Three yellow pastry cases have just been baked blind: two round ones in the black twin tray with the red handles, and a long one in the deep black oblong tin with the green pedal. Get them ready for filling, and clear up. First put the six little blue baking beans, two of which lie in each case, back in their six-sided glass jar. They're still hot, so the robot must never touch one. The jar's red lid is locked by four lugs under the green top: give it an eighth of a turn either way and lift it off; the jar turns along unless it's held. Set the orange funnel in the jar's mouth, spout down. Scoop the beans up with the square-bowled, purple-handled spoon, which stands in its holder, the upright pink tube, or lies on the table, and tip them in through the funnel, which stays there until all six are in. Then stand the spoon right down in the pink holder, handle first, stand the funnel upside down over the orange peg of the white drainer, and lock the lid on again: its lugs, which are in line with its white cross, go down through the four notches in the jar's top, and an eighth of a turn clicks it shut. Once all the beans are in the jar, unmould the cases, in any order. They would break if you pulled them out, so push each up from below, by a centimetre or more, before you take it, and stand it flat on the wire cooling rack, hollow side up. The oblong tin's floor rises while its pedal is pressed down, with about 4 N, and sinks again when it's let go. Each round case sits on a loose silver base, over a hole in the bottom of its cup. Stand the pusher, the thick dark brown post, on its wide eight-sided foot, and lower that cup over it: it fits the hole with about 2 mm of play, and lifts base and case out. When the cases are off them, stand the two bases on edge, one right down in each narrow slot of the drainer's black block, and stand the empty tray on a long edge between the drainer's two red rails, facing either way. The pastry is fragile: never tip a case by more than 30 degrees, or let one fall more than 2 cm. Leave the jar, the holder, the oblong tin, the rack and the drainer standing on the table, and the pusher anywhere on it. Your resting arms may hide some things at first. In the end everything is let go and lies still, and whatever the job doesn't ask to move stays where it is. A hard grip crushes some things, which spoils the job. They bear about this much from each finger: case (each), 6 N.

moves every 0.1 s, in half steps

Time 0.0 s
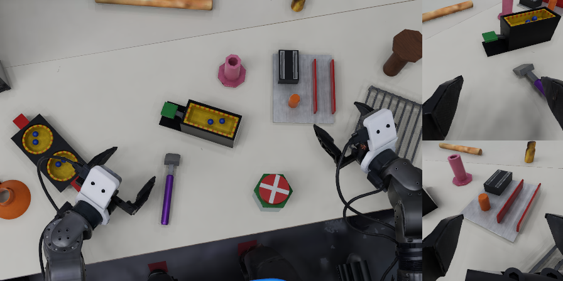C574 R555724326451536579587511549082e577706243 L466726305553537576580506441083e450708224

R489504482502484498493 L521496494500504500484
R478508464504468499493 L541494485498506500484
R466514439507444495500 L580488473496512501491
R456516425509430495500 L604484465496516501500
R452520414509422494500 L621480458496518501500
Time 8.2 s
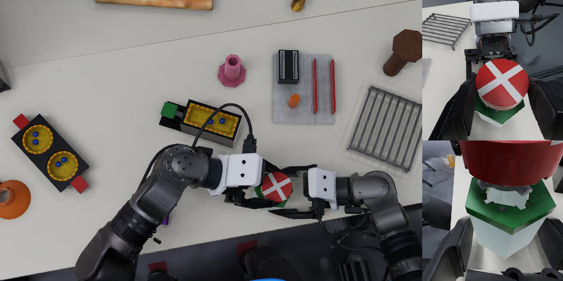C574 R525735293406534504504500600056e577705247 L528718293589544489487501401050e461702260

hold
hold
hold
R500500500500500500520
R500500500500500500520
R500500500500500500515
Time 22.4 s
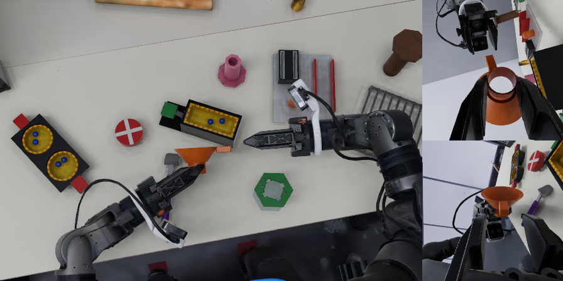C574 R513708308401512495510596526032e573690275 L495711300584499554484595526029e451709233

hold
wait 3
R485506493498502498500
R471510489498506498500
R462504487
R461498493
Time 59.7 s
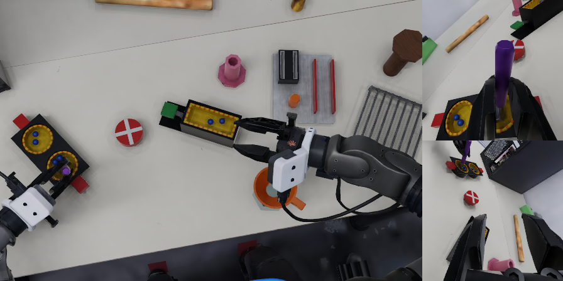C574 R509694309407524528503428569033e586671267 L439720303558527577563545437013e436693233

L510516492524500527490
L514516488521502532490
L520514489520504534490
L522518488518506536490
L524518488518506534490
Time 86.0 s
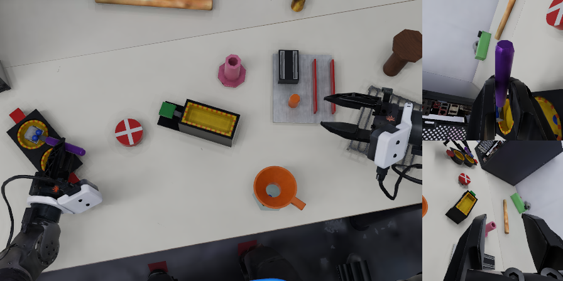C574 R541685315407523529503429570033e587687258 L439719312519514597536591479013e433679238

L596462460498546498490
L603468459498548498490
L603474457498548498490
L599476456496546497490
L597478454496546499490
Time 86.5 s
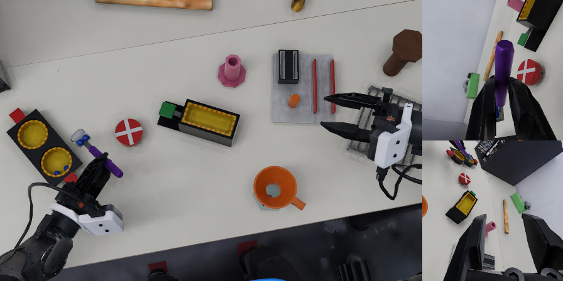C574 R541685315407523529503429570033e587687258 L459713304550516585528590467013e431673235

L597480454498546500490
L599482454498548498490
L597480454498548498490
L595478454498548498490
L598478452498548498490
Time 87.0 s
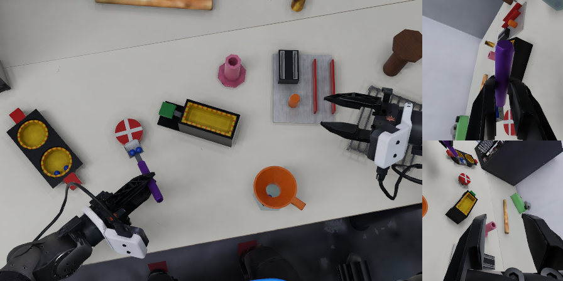C574 R541685315407523529503429570033e587687258 L478710294575517563515589458013e431672236

L598480452498548498490
L598480452498546498490
L596482452498546498490
L596482450498546498490
L594484451498546498490
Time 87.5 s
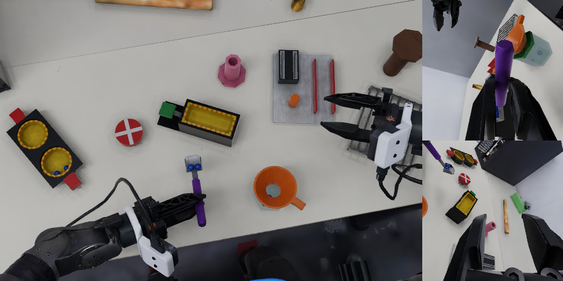C574 R541685315407523529503429570033e587687258 L498707285592517534501589454013e433675242

L592484449498546498490e516534537
L592490451498546498490e521540542
L591490455499544496490
L582494460494540499490
L571498466490536500490
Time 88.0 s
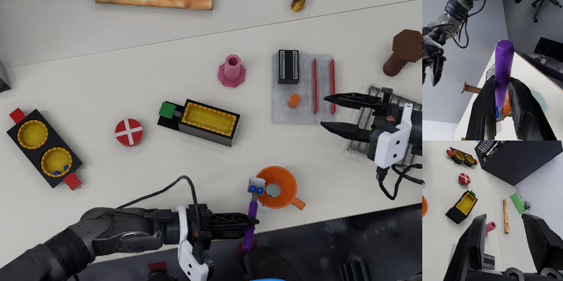C574 R541685315407523529503429570033e587687258 L518706275599517502486588454013e438681252

L546494482475522506490
L527486497464512510490
L511480508457504513490
L512478510453502512490
L510478512453500512490
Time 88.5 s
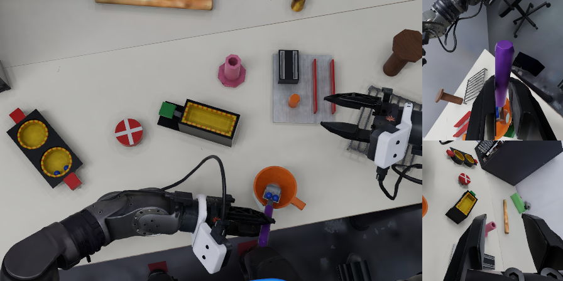C574 R541685315407523529503429570033e587687258 L522704276596525490475572435013e442679259

L512478514451500512490
L511482516453502512490
L513482519453502512490
L512484522453500512490
L512484524453500512490
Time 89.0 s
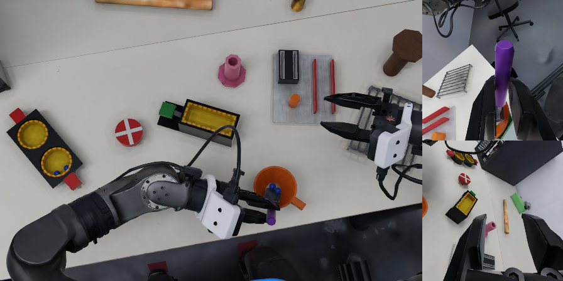C574 R541685315407523529503429570033e587687258 L524702281593530480468543415013e445675264

L512486524457500511490
L512486522461500512490
L508488514477500506490
L505490507487502502490e507506505
L504490501e502508500
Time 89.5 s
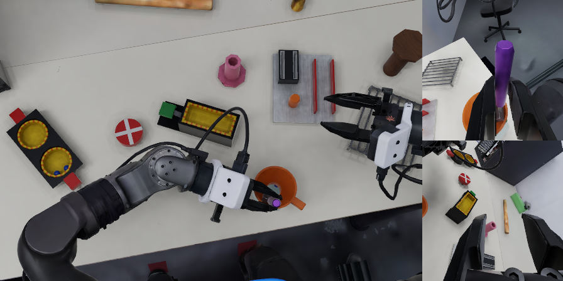C574 R541685315407523529503429570033e587687258 L525702284591532475467521408013e449674267

L506486501
L506486499505502497490
L506488499
L504488499
L504492499
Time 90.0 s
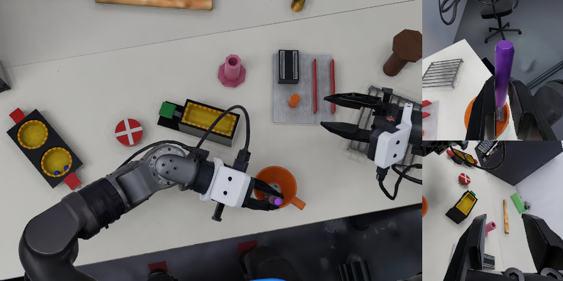C574 R541685315407523529503429570033e587687258 L526701284591532474467522408013e449675267

L502494498
hold
hold
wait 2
L498482500
L496464501500498498490
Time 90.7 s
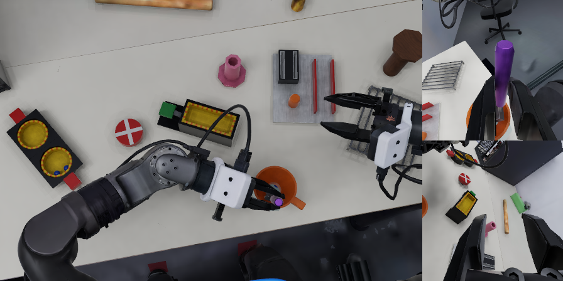C574 R541685315407523529503429570033e587687258 L526699284591532474466524409013e448674266

L477462504500488486490
L460472507500478476490
L437480511503464460490
L423484513507456450490
L415490511507450446490
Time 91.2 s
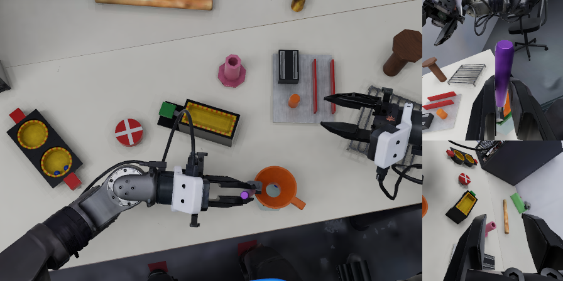C574 R541685315407523529503429570033e587687258 L513695287600509499496529404013e439677255

L417490512507448446490
L418494514503446446490
L414500515501444447490
L414502515498442451490
L414504513496442453490
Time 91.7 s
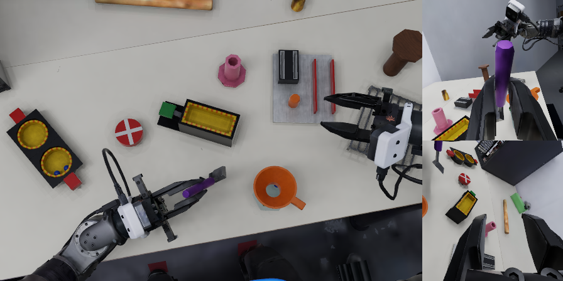C574 R541685315407523529503429570033e587687258 L495696290587472541547520414013e436688241

L416506514492442454490e512552443
L417510512490442454490e518552442
L419510512488440455490
L419510512487440457490
L423516509483440458490
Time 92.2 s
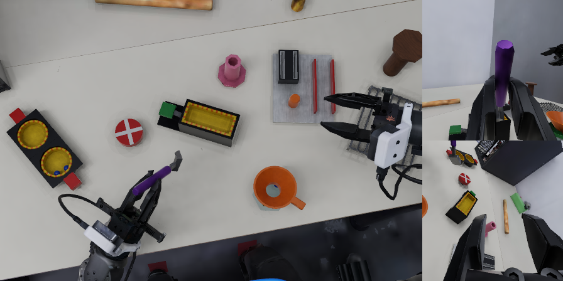C574 R541685315407523529503429570033e587687258 L478697293550453573580493441013e439698231

L426518505481442460490
L430520504479442460490
L433518502479444460490e531528453
L436522505474444461490e534528457
L436520505474444463490
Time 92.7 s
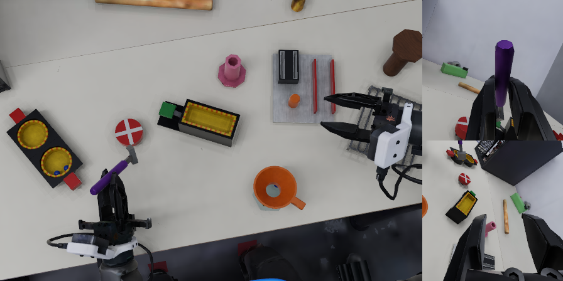C574 R541685315407523529503429570033e587687258 L459702295488461591589455493013e446705222

L438518505474444465490
L441522502474444465490
L443526502472442465490
L443528502469442466490
L443528502469444468490
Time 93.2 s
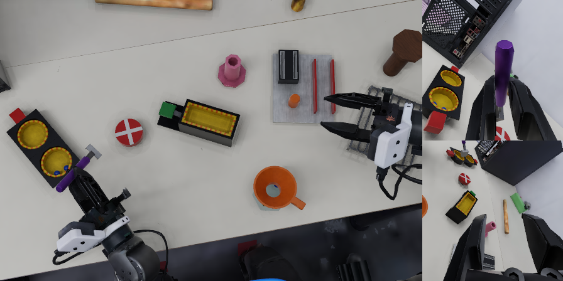C574 R541685315407523529503429570033e587687258 L444706297439489578565435541013e453710223

L443530500467444468490
L445536501467442468490
L445540501465442467490e547520557
L452540498468452476490e548516549
L458536495471462481490
